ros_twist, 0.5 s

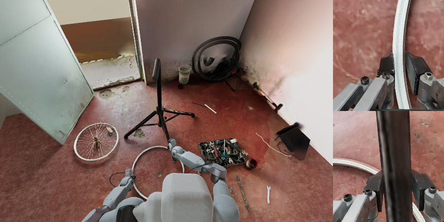R 635 39 147, 61 21 -77, 34 -94 1, 31. L 351 400 15, 44 9 -90, 20 -98 0, 15. Camera -42 62 1533, 63 1 -78, 3 -100 1

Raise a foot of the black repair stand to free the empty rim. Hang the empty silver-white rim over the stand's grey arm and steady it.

right_twist: {linear: {x: 0.006, y: 0.002, z: 0.013}, angular: {x: -0.02, y: 0.03, z: 0.00}}
right_gripper: {position: 0.000}
left_twist: {linear: {x: -0.001, y: -0.002, z: 0.034}, angular: {x: 0.07, y: 0.02, z: 0.00}}
left_gripper: {position: 0.000}
